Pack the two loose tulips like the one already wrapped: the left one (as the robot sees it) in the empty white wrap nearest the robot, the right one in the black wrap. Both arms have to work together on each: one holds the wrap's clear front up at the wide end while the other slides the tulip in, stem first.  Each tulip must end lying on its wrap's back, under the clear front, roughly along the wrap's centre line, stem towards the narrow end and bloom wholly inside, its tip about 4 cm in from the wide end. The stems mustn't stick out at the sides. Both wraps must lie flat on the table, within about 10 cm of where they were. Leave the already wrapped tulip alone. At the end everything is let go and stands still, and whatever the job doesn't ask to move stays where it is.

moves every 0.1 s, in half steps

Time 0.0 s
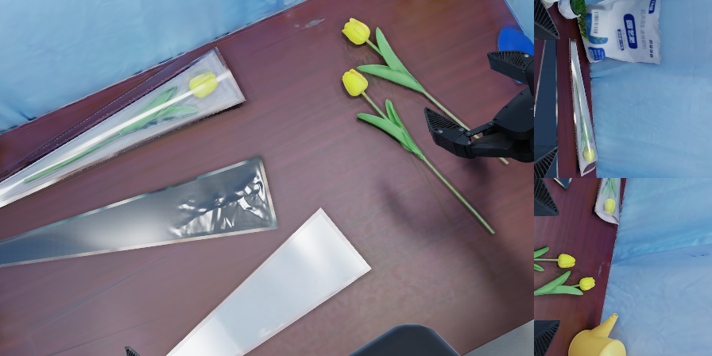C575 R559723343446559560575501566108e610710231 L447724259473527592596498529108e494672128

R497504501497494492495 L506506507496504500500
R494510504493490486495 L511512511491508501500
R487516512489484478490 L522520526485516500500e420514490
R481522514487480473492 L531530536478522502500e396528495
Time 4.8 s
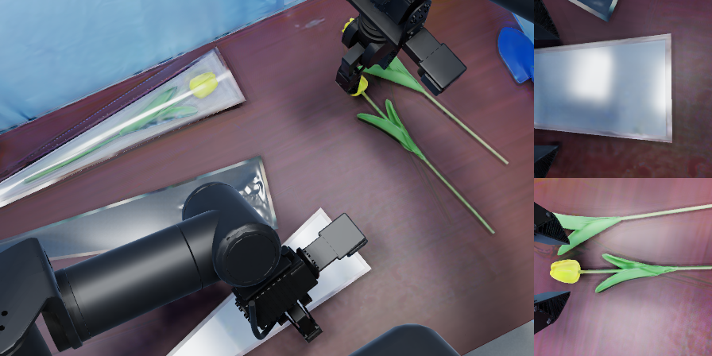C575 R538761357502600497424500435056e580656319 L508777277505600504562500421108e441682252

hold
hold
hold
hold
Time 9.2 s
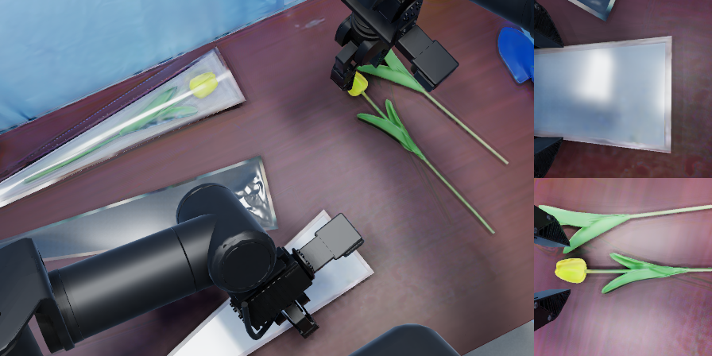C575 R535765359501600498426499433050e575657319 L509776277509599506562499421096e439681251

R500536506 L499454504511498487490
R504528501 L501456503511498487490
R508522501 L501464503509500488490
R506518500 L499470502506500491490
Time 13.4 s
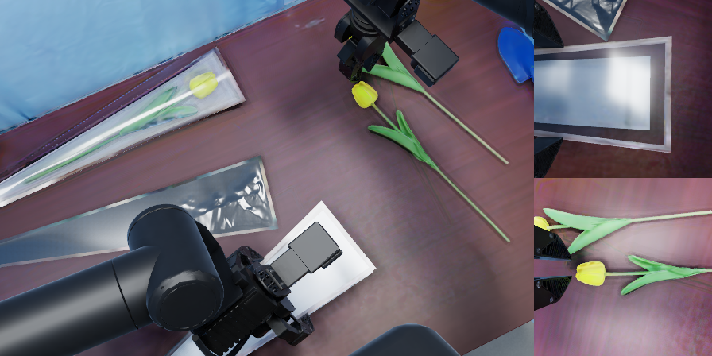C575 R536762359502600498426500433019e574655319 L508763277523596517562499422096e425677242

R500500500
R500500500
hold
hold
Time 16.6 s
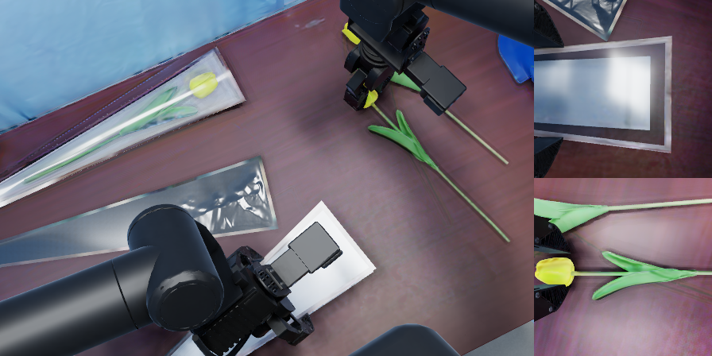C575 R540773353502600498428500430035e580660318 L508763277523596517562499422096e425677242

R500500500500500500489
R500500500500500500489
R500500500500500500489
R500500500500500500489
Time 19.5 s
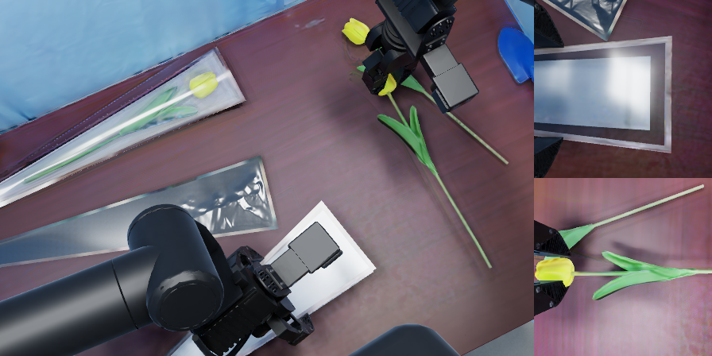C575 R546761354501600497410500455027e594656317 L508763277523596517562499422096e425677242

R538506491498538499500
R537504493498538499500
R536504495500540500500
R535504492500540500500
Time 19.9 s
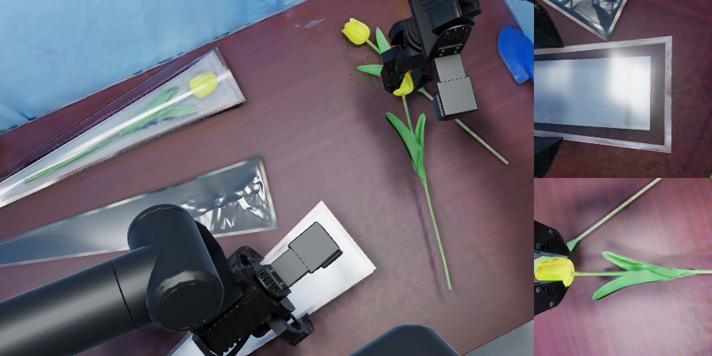C575 R553761354501600497401500483027e605656313 L508763277523596517562499422096e425677242

R536504491498538499500
R533504492498538499500
R535504492498540499500
R536504491497540501500
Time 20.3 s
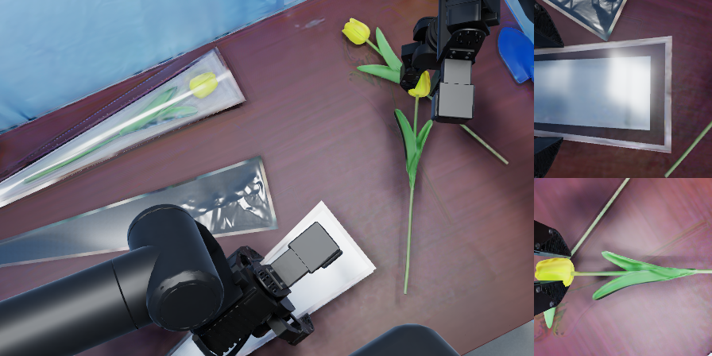C575 R559761353500600497401500513027e614656308 L508763277523596517562499422096e425677242

R535504492500538500500
R535504492500538500500
R532504489498538499500
R534504484498540499500
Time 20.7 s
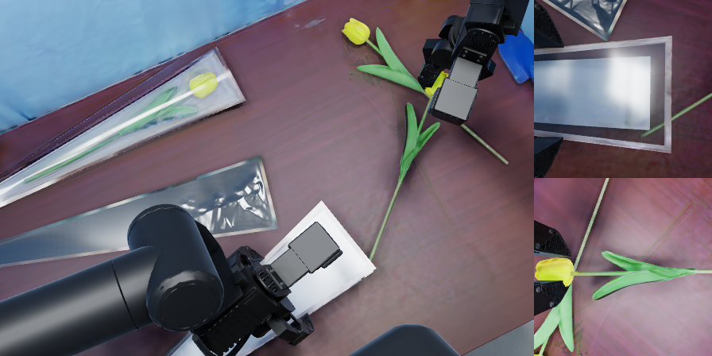C575 R566761353499600497409500541027e622655303 L508763277523596517562499422096e425677242

R530504478498540499500e539502468
R527510453498538499500
R519514430497538501500
R511516418497530501500
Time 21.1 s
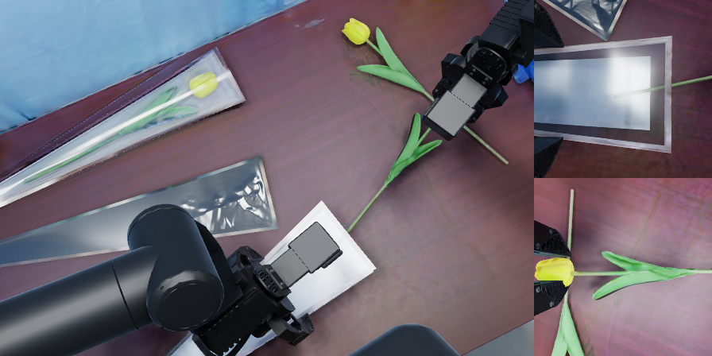C575 R570763344497600498424499565027e630654296 L508763277523596517562499422096e425677242

R505516418498524499500
R501516416496522499500
R489516420498518499500
R476516424498514499500
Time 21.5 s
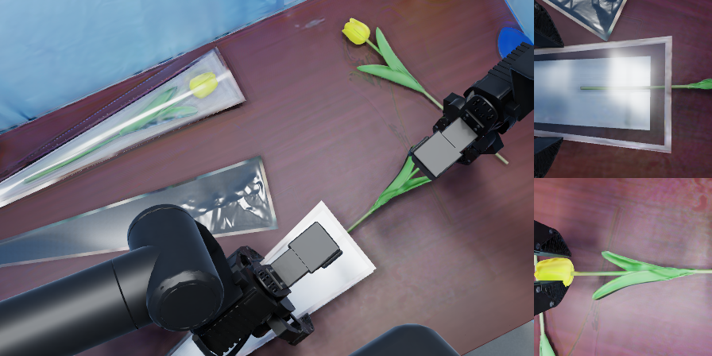C575 R569765330498600499436499577027e633654293 L508763277523596517562499422096e425677242

R471516426496510500500
R459516436
R450516441
R443516443
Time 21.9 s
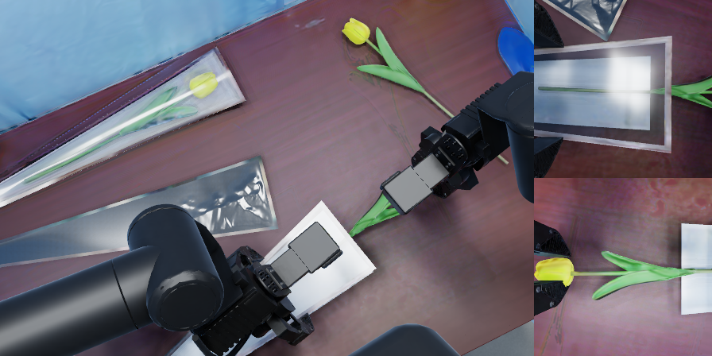C575 R560768319497600499439499579027e630658295 L508763277523596517562499422096e425677242

R466512461498500499500
R469512464e484530507
R466514465e480534507
R462514459
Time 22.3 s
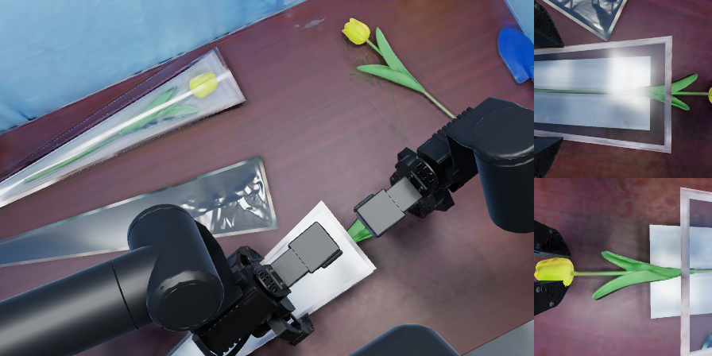C575 R553770313498600498439500579027e626663298 L508763277523596517562499422096e425677242

R471512469
R481506482
R487506484
R489508485
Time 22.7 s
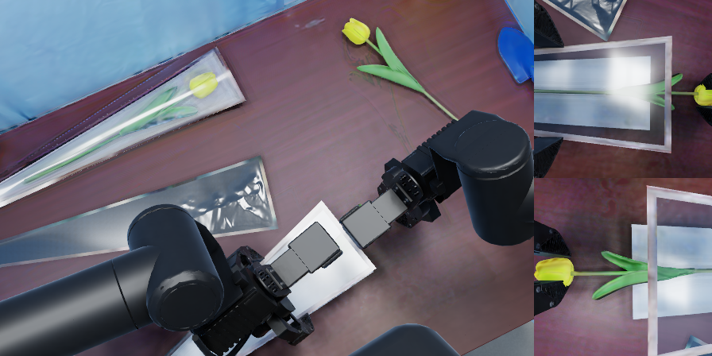C575 R549771310498600498439500579027e623666300 L508763277523596517562499422096e425677242

R487510484
R489508485
R492506488
R496504490
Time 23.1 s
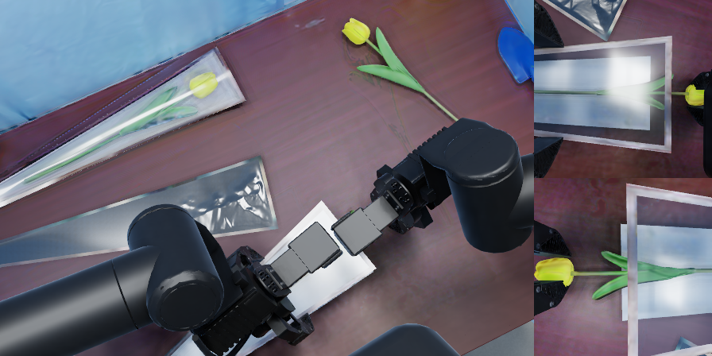C575 R547772308498600498439500579027e621668300 L508763277523596517562499422096e425677242

R497506492
R498508493
R500506494500500500514
R503504497500500500507
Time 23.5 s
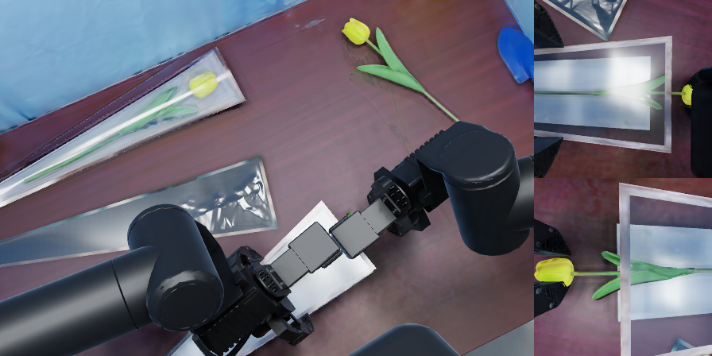C575 R546772307497600498439500579032e621668300 L508763277523596517562499422096e425677242

R504502495493500508514
R503502497487500516510
R509502504483502521508
R509502504480502524500
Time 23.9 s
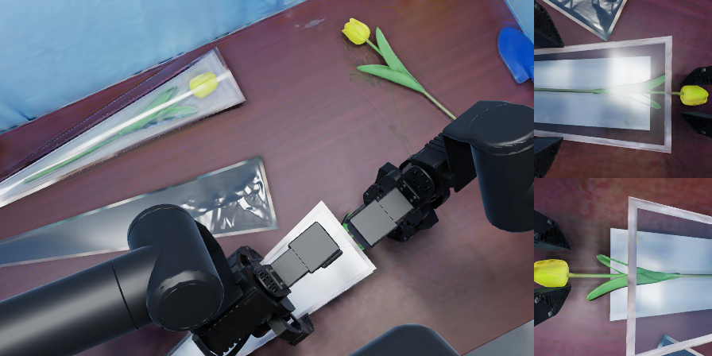C575 R544772306483598487438499578044e626665297 L508763277523596517562499422096e425677242

R512504507479504526500
R510504506479504526500
R513504505478502523500
R511506504478502523500
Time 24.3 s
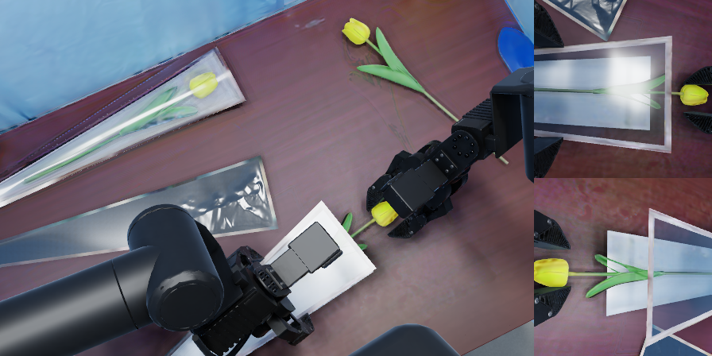C575 R544772306463589471438500578044e631662294 L508763277523596517562499422096e425677242

R511506504479502526500
R512506503479502526500
R511508500477502525500
R510510497477500525500
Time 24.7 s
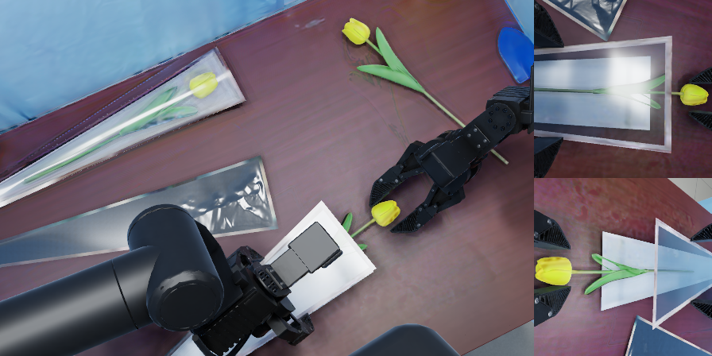C575 R544770307446573459438499579044e629666294 L508763277523596517562499422096e425677242

R510512497482500519500
R510512497486502514500
R505508498491502507500e491528494
R506510496e498514493
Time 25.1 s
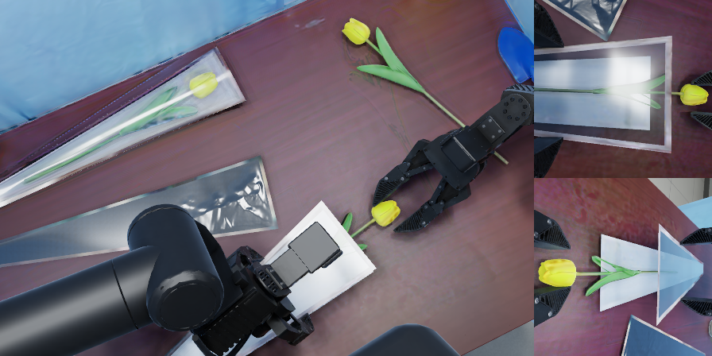C575 R545771307439564453439500579044e626672294 L508763277523596517562499422096e425677242

R501504496
R503504497
R503504497
R503504497
R503502499
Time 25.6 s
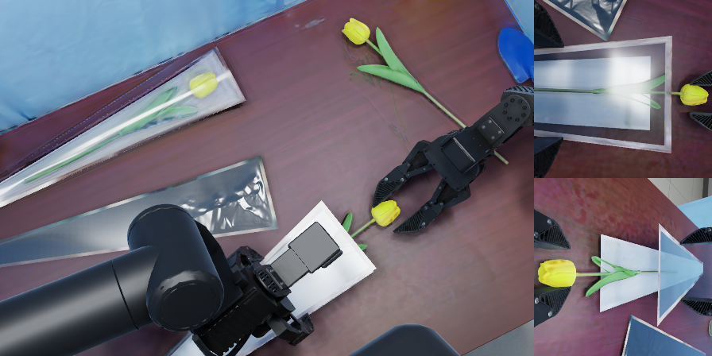C575 R545772306439564453439500579044e626673294 L508763277523596517562499422096e425677242

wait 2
R503502499500500500494
R503502499500500500494
R500500500500500500489
R498500499500500500489
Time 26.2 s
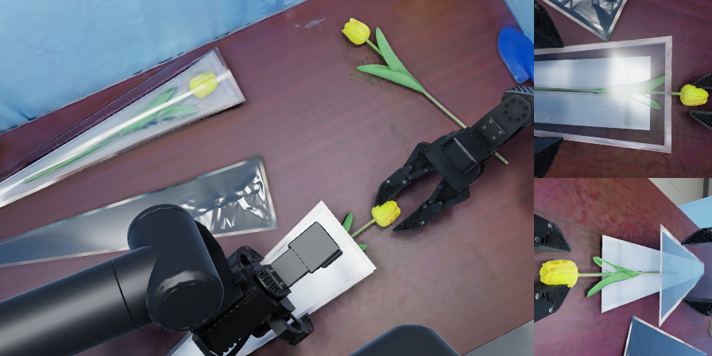C575 R546772306439564453439500579036e626673294 L508763277523596517562499422096e425677242

R498500499500500500489
R498498499500498500489
R498498499500498500489
R497500501500500500489
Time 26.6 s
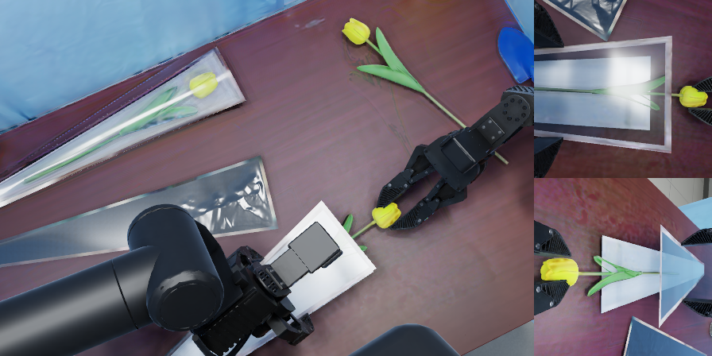C575 R546772306440564453439500579027e626673294 L508763277523596517562499422096e425677242

R499500502500500500490
R500500500500500500494
R500500500500500500494
R496496499500500500494
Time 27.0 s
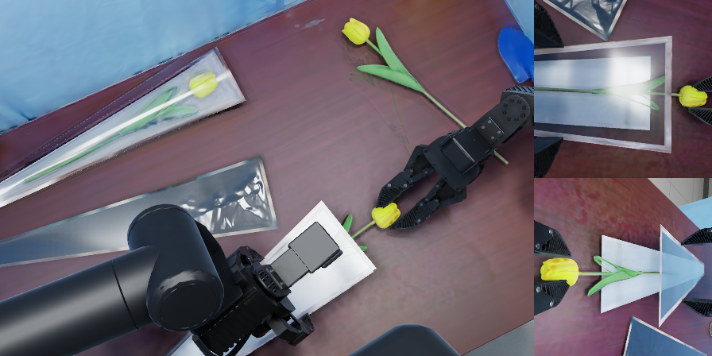C575 R545772306440564453439500579027e626673294 L508763277523596517562499422096e425677242

R491492494500500500504
R474490479
R458490466
R447492455
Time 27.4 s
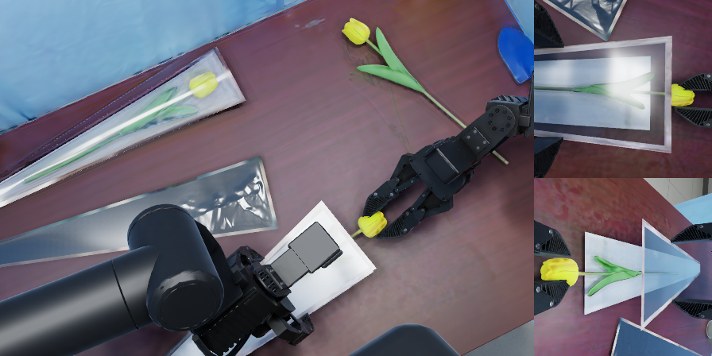C575 R539771302440564453439500579027e626672294 L508763277523596517562499422096e425677242

R446496453
R453498460
R452498459499496502500
R446498457
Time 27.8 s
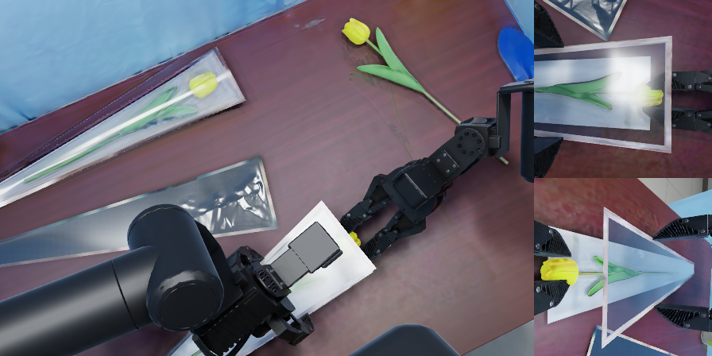C575 R529771294440564453438500579027e625673294 L508763277523596517562499422096e425677242

R453498462
R463500468
R465504469
R474504474e494518493
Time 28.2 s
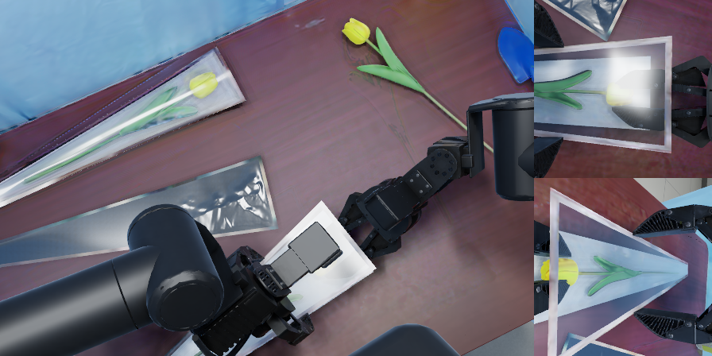C575 R521771288440564452438500578027e623675295 L508763277523596517562499422096e425677242

R486502486e498514493
R496502494500500500514
R500500496
R499500497500500500496
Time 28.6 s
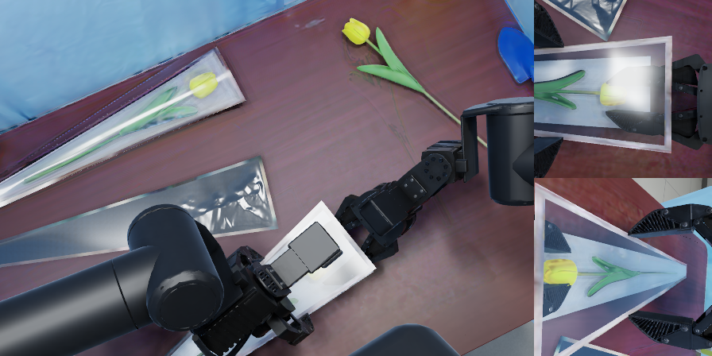C575 R520771287440564452438500578036e623676294 L508763277523596517562499422096e425677242

R501502498500500500490
R501502498500500500491
hold
hold
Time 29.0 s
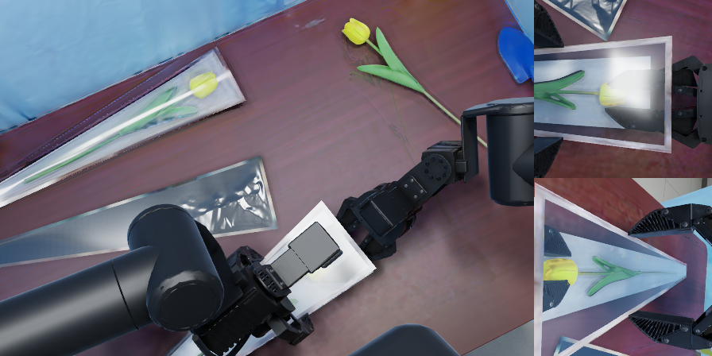C575 R520771287440564452438500578028e623676294 L508763277523596517562499422096e425677242

hold
hold
R504498501500500500515
R509496506500500500515
R530488523500500500514
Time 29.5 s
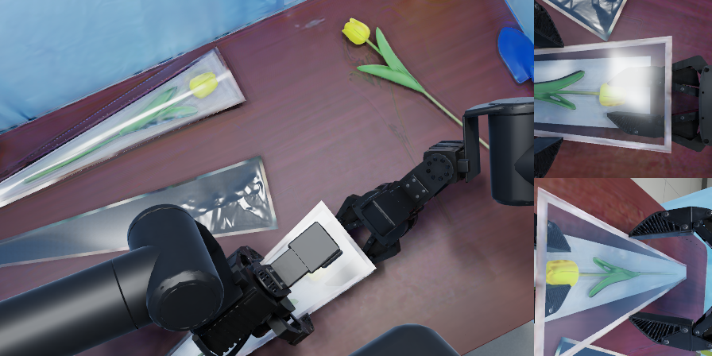C575 R521771287440564452437500578040e623676294 L508763277523596517562499422096e425677242

R548480541500500500507
R543482543
R538482541
R537480536
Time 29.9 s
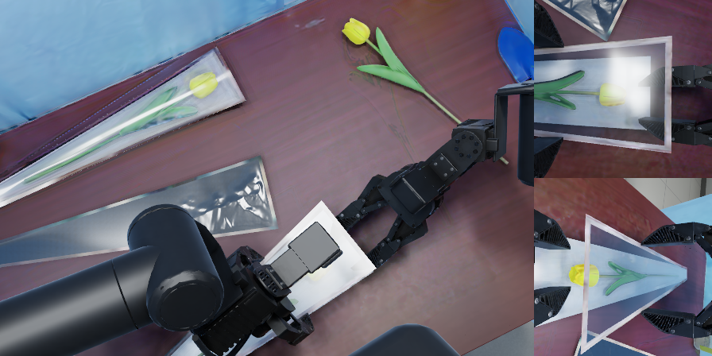C575 R530767293440564451437500577045e627672293 L508763277523596517562499422096e425677242

R537484538
R529486531
R519490523
R513490520
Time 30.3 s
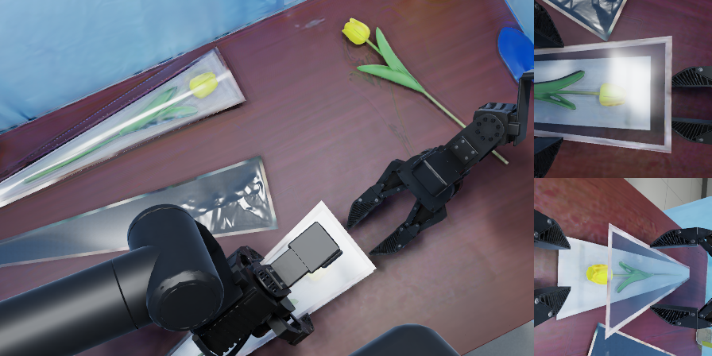C575 R535765297441564452437500578045e629669293 L508763277523596517562499422096e425677242

R512490518
R514492519
R511492515
R509492514
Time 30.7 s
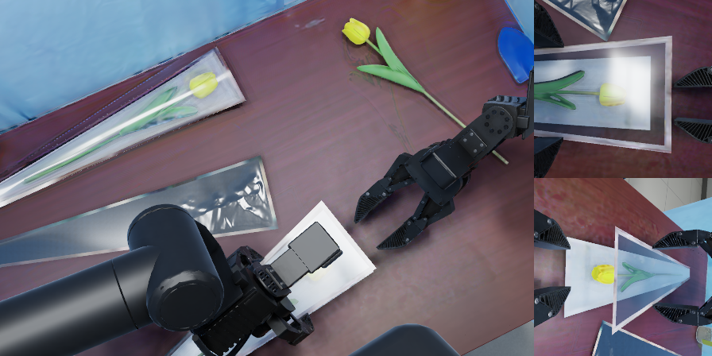C575 R538764299441564452437500578045e629668292 L508763277523596517562499422096e425677242

R509492514
R509492516
R507492514
R504494510
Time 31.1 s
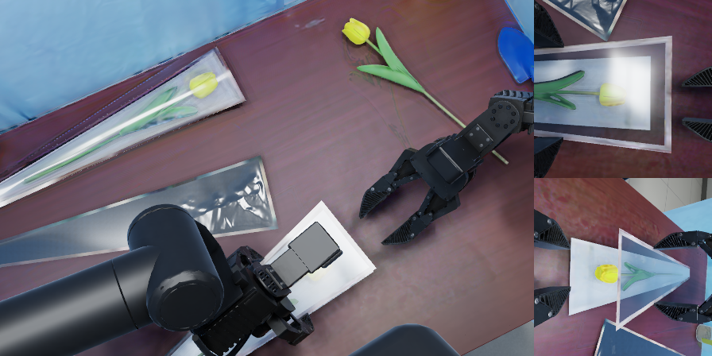C575 R539763301440564452437500578045e630668292 L508763277523596517562499422096e425677242

R501496509
R500496506
R500496506
R500496506
R498496506
R500498504
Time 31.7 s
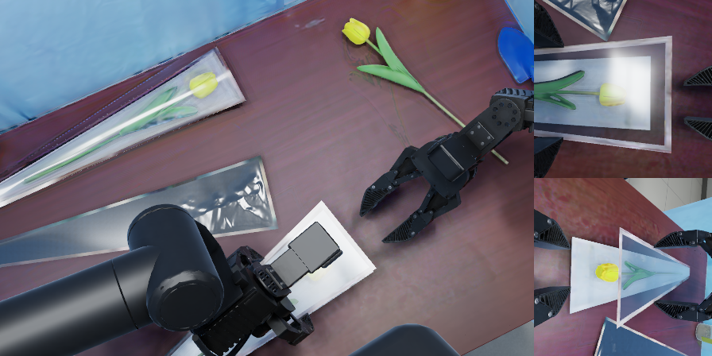C575 R539763301440564452437500578045e630667292 L508763277523596517562499422096e425677242

hold
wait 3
R499498508503496499500 L501510503499500502490
R500496517506490500500 L501518503498500506490
R497492533513482501500 L504534500492500510490
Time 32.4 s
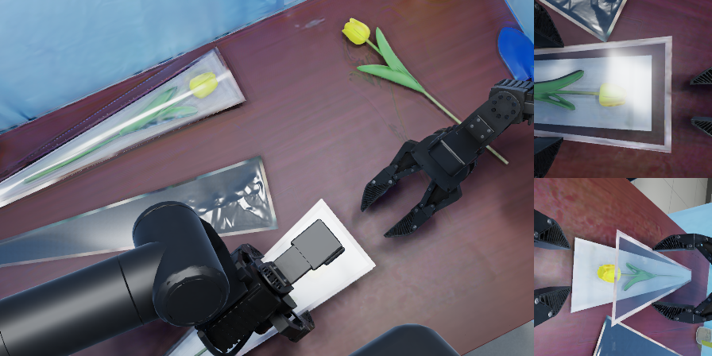C575 R540762304443566451433498574045e628668294 L508765278520597516563500422096e427678244

R497492546518474498500 L505546498489502513490
R492488557523472501500 L503540499491502512490
R492486559523470501500 L501530498493500508490
R496486559522470500500 L499516497496500505514
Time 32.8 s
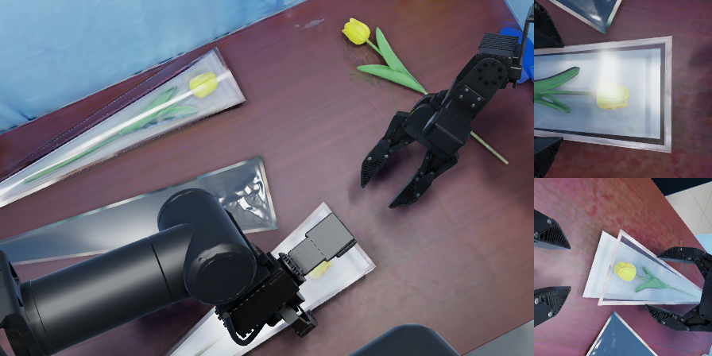C575 R540760314455574450419489557045e622670298 L509772278514598511562500422096e434679248

R491486561523470501500 L500506496499500502513
R493486562523470501505 L500498496500500500510
R492484559523470501505 L501494496498500499505
R493486560523470501505 L494490504497504501500
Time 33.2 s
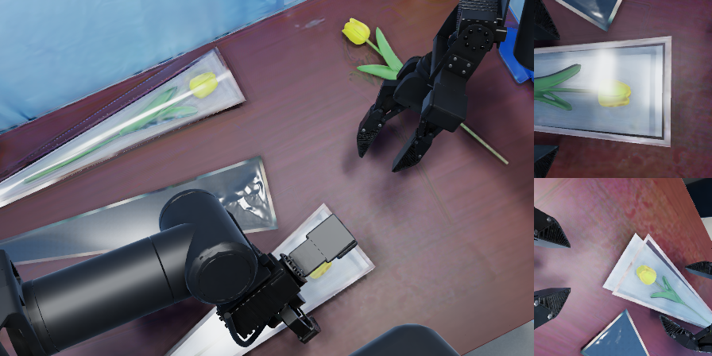C575 R540758326466582454408481534048e613672304 L509771277514599509562499421108e434679249

R493486560522470500500 L489484513499506502500
R493488560522472500500 L471486534500516504500
R492488559522472500500e439510523 L455492549500526506500
R494490536513482499500e461508512 L467492539500516504500
